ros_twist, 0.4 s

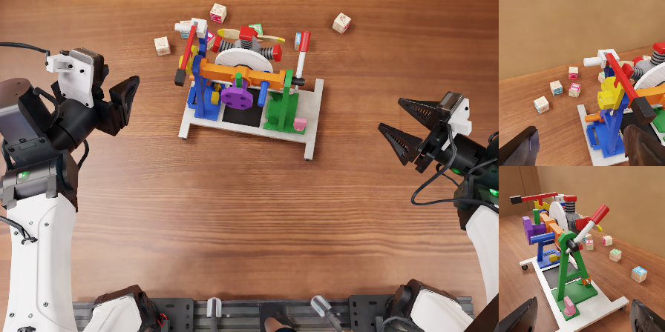R 325 -211 231, 63 77 -12, 77 -64 -6, 60. L 382 249 278, 84 -43 -33, -43 -90 6, 58. Camera 37 35 886, 30 0 -95, -1 -100 -1

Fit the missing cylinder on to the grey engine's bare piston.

right_twist: {linear: {x: -0.002, y: 0.000, z: -0.001}, angular: {x: -0.01, y: 0.00, z: 0.00}}
right_gripper: {position: 0.060}
left_twist: {linear: {x: -0.082, y: 0.039, z: -0.059}, angular: {x: -0.03, y: -0.27, z: -0.14}}
left_gripper: {position: 0.059}
